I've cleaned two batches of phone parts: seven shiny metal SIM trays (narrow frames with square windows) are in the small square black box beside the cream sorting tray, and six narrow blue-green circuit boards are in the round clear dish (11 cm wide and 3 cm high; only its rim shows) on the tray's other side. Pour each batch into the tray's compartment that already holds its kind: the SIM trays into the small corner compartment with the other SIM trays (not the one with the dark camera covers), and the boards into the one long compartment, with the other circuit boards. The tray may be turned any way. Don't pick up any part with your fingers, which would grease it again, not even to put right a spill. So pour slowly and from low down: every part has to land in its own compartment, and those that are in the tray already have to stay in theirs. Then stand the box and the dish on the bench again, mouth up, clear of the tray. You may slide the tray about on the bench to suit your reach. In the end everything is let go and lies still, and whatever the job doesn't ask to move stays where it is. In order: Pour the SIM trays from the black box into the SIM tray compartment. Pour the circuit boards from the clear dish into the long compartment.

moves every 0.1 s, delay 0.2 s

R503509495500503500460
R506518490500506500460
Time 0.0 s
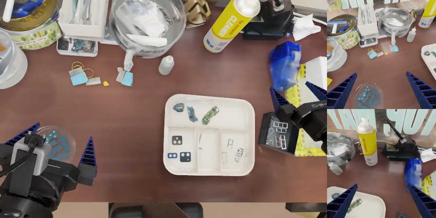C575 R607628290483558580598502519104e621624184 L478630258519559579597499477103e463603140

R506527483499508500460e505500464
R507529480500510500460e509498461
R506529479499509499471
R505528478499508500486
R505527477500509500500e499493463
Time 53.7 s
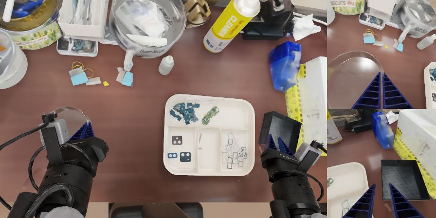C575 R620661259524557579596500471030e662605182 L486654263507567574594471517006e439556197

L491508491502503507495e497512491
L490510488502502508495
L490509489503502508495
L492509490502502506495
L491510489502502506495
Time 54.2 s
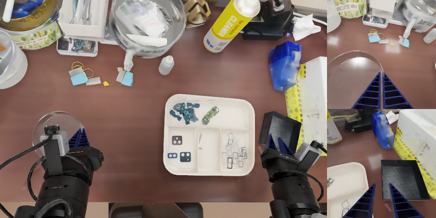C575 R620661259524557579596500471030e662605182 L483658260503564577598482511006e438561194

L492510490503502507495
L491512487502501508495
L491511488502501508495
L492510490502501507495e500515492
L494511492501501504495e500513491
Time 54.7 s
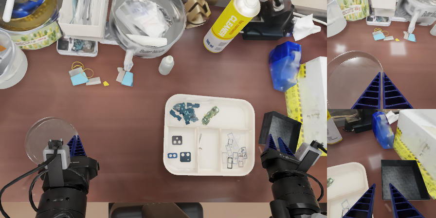C575 R620661259524557579596500471030e662605182 L479662255498560580600494507006e438566194

L496511495
L497511496501500501495
L498510497
L497510496500500501495
L497508496
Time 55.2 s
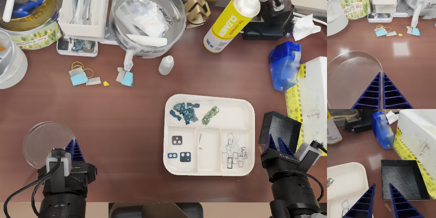C575 R620661259524557579596500471030e662605182 L477667253497557582600499505006e439572192

L497506496
L498506497
L499507498
L499507498
L498506497
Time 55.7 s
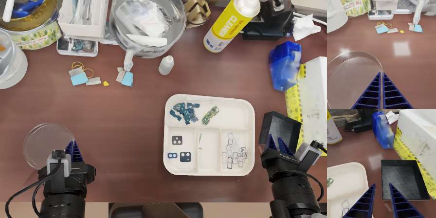C575 R620661259524557579596500471030e662605182 L477670253496557582600500505006e439574192

L499506497
L499506497
L500506498
L499506498
L499506497
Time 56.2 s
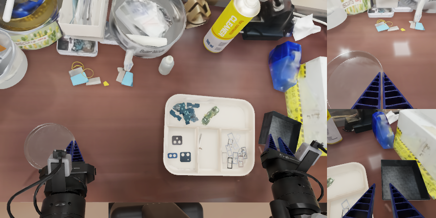C575 R620661259524557579596500471030e662605182 L476672253496557582600500505006e440576192

L499506497
L500507497
L499506498
L499505498
L499503498
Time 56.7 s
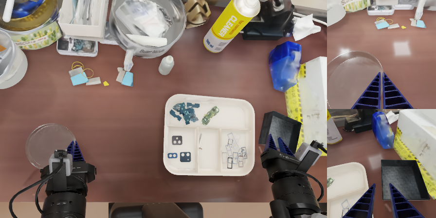C575 R620661259524557579596500471030e662605182 L476674253496557582600500505006e441578192

L500502497
L499501497
L499501497
hold
hold
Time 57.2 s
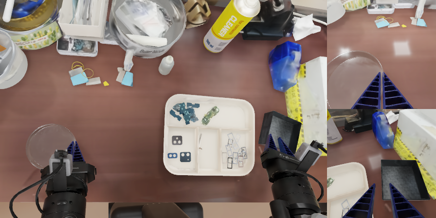C575 R620661259524557579596500471030e662605182 L476675252496557582600500505006e441579192

hold
hold
L500500500500500501526
L500500500500500501526
L501501500500500500519
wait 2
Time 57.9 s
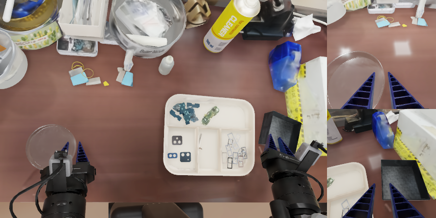C575 R620661259524557579596500471030e662605182 L476675252496557582600500505029e441579192

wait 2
L500493494
L501487487
L502478477
L503472471
L503470468
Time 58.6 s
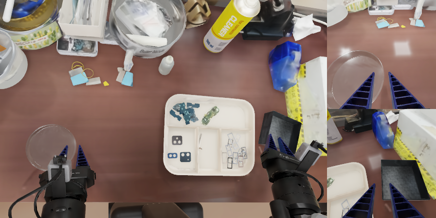C575 R620661259524557579596500471030e662605182 L476671248496557582600500505030e440576190

L503470468e491480473
L502482480e495488480
L500495494
L500498502
L500499502
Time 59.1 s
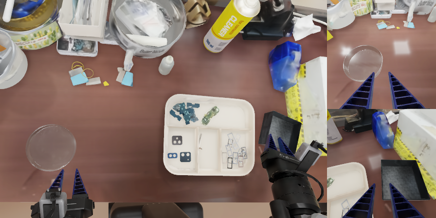C575 R620661259524557579596500471030e662605182 L477660235496558582600500505030e436568182

hold
hold
hold
hold
hold
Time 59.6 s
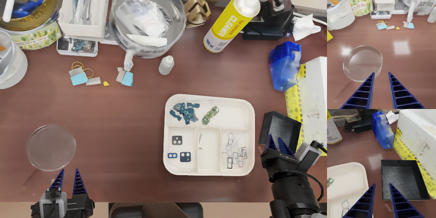C575 R620661259524557579596500471030e662605182 L477660236496557582600500505031e436568182

hold
hold
hold
hold
hold
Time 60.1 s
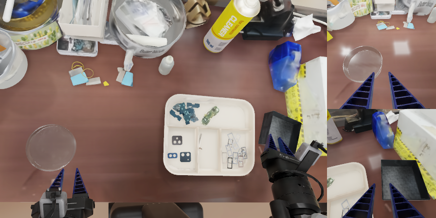C575 R620661259524557579596500471030e662605182 L477660236496557582600500505031e436568182

hold
hold
hold
